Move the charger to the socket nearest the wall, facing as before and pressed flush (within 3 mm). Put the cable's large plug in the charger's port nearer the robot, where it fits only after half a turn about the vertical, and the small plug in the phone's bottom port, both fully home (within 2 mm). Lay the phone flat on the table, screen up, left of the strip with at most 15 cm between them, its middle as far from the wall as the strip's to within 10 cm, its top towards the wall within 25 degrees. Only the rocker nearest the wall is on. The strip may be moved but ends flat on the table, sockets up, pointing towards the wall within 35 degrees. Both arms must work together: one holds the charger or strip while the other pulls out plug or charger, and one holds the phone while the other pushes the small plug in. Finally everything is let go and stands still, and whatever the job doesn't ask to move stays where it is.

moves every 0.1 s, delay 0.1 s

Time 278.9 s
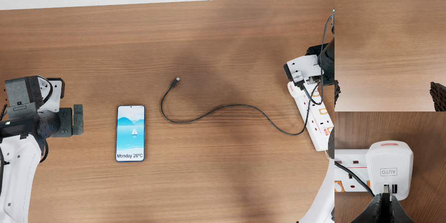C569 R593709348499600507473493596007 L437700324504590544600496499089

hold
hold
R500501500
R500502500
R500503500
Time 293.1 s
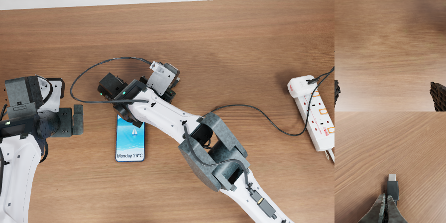C569 R505721363556556561576493436000 L437700324504590544600496499089

R505508502
R504507500
R503507499
R503507499
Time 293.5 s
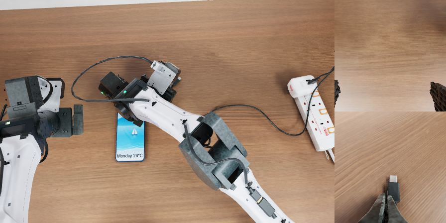C569 R506721364557555561576493435000 L437700324504590544600496499089

R503508499
R503508499
R503508499
R503507499
R503508499
R503507499
R503507499
R503507499
R503508499
R503508499
R502507499
R502507498
R501507498
R501507498
R501502499
R501497499499500500500
R500492500
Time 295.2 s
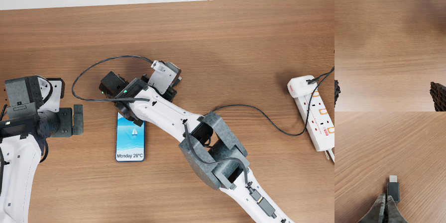C569 R506721364558554561575493435000 L437700324504590544600496499089

R499486500501500500500
R497487501
R496487502
R495488502502500502528
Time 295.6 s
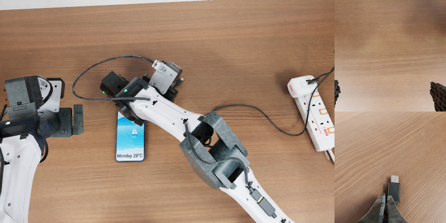C569 R507721363559554560575491435000 L437700324504590544600496499089

R496489502502500502528
R495489502502500502518
R496491501
R496492502
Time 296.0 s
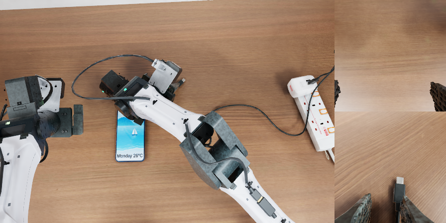C569 R507720364559554560575491434027 L437700324504590544600496499089

R496493501
R496493501
R496493501
R497493502
R498494502
R502497502
R505499502
R508501501500498500500
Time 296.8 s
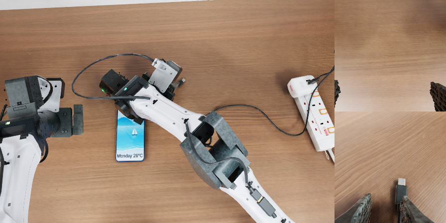C569 R507720364559554560575493434027 L437700324504590544600496499089

R508499501
R507502499497498499500
R506505498496499499500
R504508496495499500500
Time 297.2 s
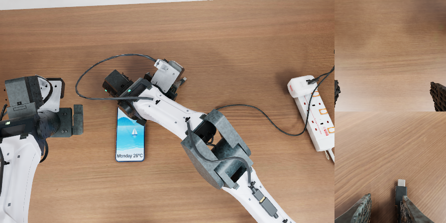C569 R508720365558552562575494434028 L437700324504590544600496499089

R503511495495499500500
R503512495494499500500
R503513494494499501500
R503513495494499501500
R503513494494499500500
R503513494494499500500
R503513495494499501500
R503513495494499501500
R504513494494499500500
R503513494494499500500
R503513494494499501500
R503513495494499501500
R503506496496499500500
R502499497497499500500
R501493498499500500500
R500487500500500500500
R499487501
R497487502
R497488502
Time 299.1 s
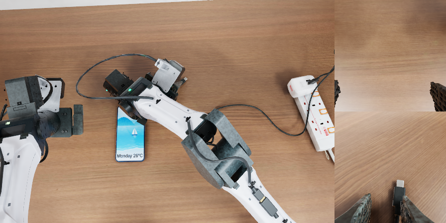C569 R509720365559552561575493434028 L437700324504590544600496499089

R497488502502500502500
R497489502502500502500
R496488502502500502500
R497489502502500502500
R497490502502500502500
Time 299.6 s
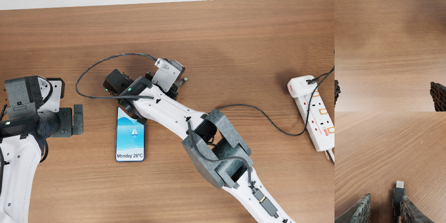C569 R509720365559552561575493434028 L437700324504590544600496499089

R497491502
R497491502
R497491502
R497491501
R497491501
R497491501
R497491501
R497491501
R497491501
R497491501
R497491501
R497491501
R497492501
R498493501
R498493501
R498493501
R498493501
R498493501
R498493501
R498493501
R498493501
R498493501
R498493501
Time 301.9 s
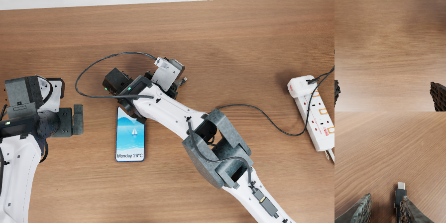C569 R509719366559552562575494434028 L437700324504590544600496499089

R498494501
R499494500
R499494500
R500495500501501501509
R501495500500502501509
R503496500500505502500
R506500500500508502500
R509509499499511502500
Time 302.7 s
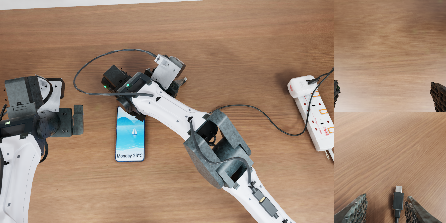C569 R509715365561552560573493432036 L437700324504590544600496499089

R512518498498512501500
R509522499499510502500
R506520499501508502500
R504518499501505502500
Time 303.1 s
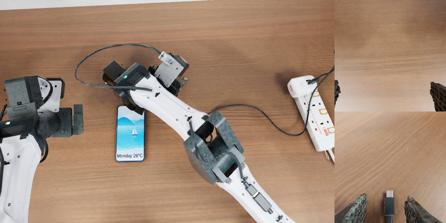C569 R513716365566554552566492425036 L437700324504590544600496499089

R503518499500503501500
R503518499
R503520499
R503521499
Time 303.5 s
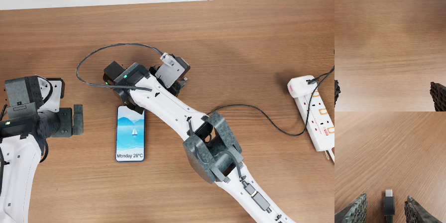C569 R513717365567554551563494423036 L437700324504590544600496499089

R503521499
R502519499
R503518498
R504518497497501498500
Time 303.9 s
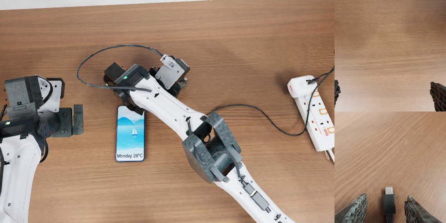C569 R513719365567554551563495423036 L437700324504590544600496499089

R504519496496501498500
R504518497497500498500
R503515498497500498500
R505513497497500498500
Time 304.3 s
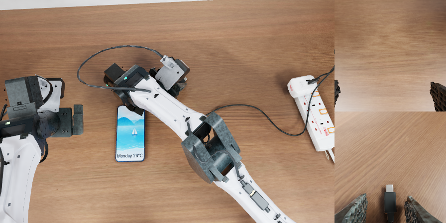C569 R513720365567555550563495423036 L437700324504590544600496499089

R504512498
R504512497497500498500
R504510497497500497500
R504509498498500498500
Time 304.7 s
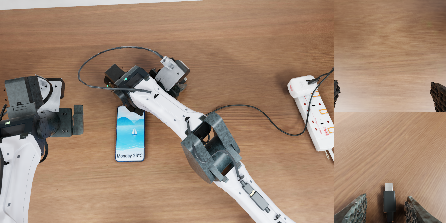C569 R513721364567555550563494422036 L437700324504590544600496499089

R503509499
R503509499
R504509498497500498500
R504509498498500498500
R503509499
R504509499
R504509498498500498500
R504509498498500498500
R504509498498500498500
R504509498498500498500
R504509498498500498500
R504509498498500498500
R504508498498500498500
R503508498497500498500
R503508498497500499500
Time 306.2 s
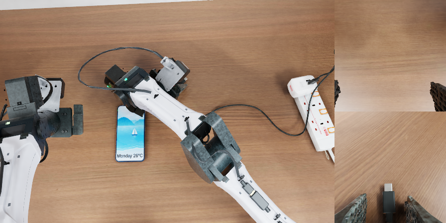C569 R513721364567554550563494423036 L437700324504590544600496499089

R502508499
R502508498
R503508498497500499500
R503508497497500499464
R503508498497500499464
R502508497496500499486
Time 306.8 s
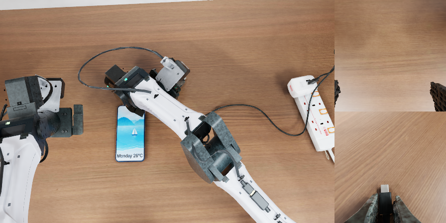C569 R514721365567554551563494423013 L437700324504590544600496499089

R502508497496500499489
R501508498497500500489
R501508498497500500489
R501508498497500500490
R501508498497500500490
R501508498497500500490
R501508498497500500490
R501508498497500500490
R501508498
R501508498
R501507498
R501507498
R501507498
R501507498
R501507498
R501507498
R501507498
R501502499
R501497499
R502486498499500500490
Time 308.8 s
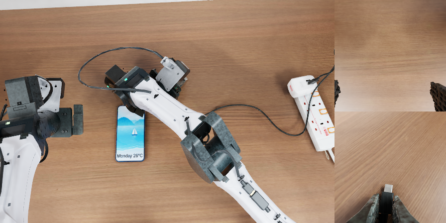C569 R514721365567554550563494422012 L437700324504590544600496499089

R501476497501499500490
R508473486502493500490
R514469475502489501490
R514468475500489499490
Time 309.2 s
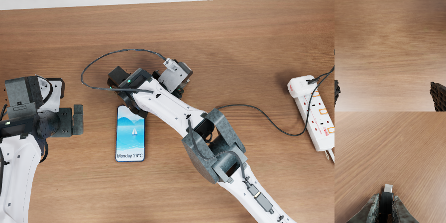C569 R516721362566555551564494424012 L437700324504590544600496499089

R513469474500487497490 L505501500
R512470473503485498490 L510503500
R517470467503483497490 L514504500
R509468477503486497490 L513504500
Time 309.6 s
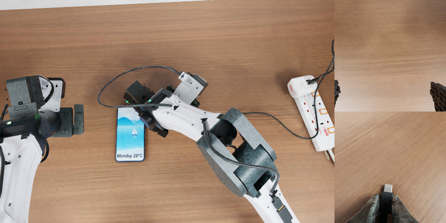C569 R524721353559557557572493431012 L438700325504590544600497499089

R507470476502485496490 L521508499
R508474473504484498490 L531510499
R513475466503482498490 L540513498499498499500
R507474476503486497490 L527510498499496499500
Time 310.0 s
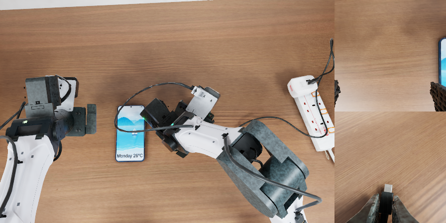C569 R530720344551558564581494442012 L446702326505590544600497497089

R507476477503486497490 L525511498498495500500
R509479474504485498490 L530514499498495500500
R515480466504483498490 L539517499498496500500
R507479477504487498490 L526517497497496500500
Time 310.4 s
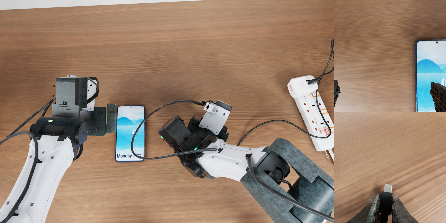C569 R535719335541558571588493454012 L457703327505589545600496497089

R508481477503487497490 L524517497497495500500
R509483474504485498490 L528517499498495501500
R515484466504483499490 L537519499498496501500
R508484477504487499490 L525514499498496500500
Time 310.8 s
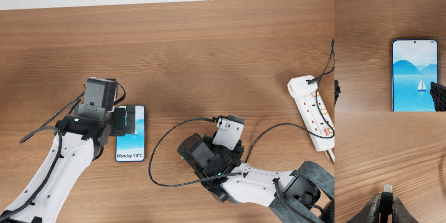C569 R540717325531558575594493466012 L468706327505590544600496497089

R508487478503489498490 L516509501499495500500
R507489477504490499490 L511504504501495500500
R510489475505490500490 L514504504501497500500
R506488483505493501490 L511502505
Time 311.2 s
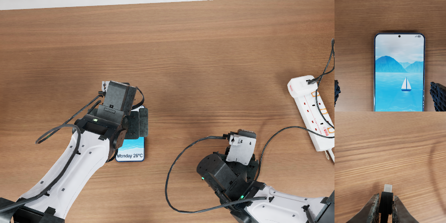C569 R545718316523558578597491478012 L474710326504590542600496499089

R504490487505495501490 L507501506
R502491489505497501490 L505499506
R504493489505498501490 L505498506
R503491492505499501490 L505498506
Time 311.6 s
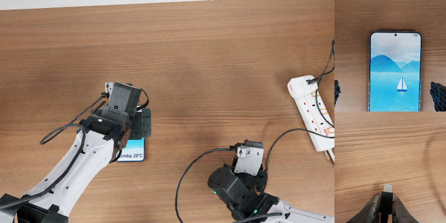C569 R548718311519558579598491483012 L475711325503591542600496501089

R503491493505500501490 L504498506
R501490495506501502490 L504498506
R502490495506501502490 L504498506
R503490495506502502490 L504498506
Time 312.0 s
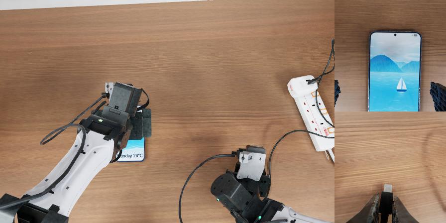C569 R549719308518559579598490485012 L475711325503591542600496501089

R504490496507502503490 L504498506
R503489499507503503490 L504497506
R502488501507503502490 L503497505
R499487503508503502490 L501498503
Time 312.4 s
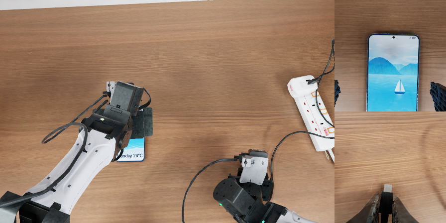C569 R550720305517560578598490486011 L476711326503590543600496501089

R499487503508503502490 L501499502
R500487503507503502490 L501499502
R500488503507503502490 L501499502
R500488503507502502490 L501499502
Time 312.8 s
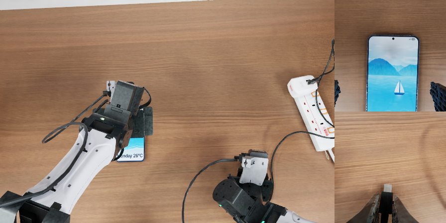C569 R550720305518559579598490486011 L476710327503590543600496501089

R500487504507502502490 L501499502
R500487504507502502490
R499487504507502502490
R499488504507502502490
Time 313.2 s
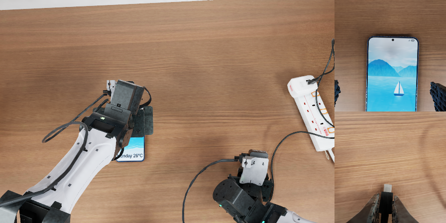C569 R550720305518559579598490486011 L476710327503590543600496501089

R499488504507502502490
R500488503507502502490
R500489503506502501490
R500488503506502501490
R500488503506502502490
R500488504507502502490
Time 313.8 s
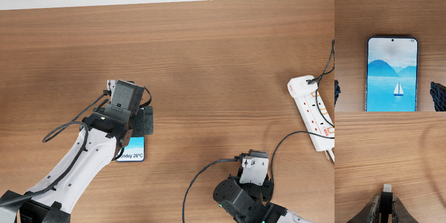C569 R550720305517559579598490486011 L476710327503590543600496501089

R499488504507502502490
R500488503506502501490
R500489503506502501490
R500488503506502501490
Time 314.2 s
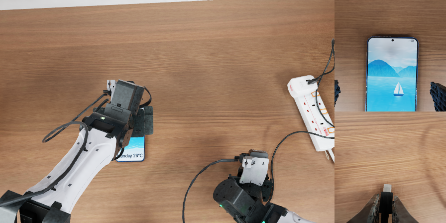C569 R550720305517559579598490486011 L476710327503590543600496501089

R499488504507502502490
R499488504507502502490
R499488504507502502490
R500488503506502501490
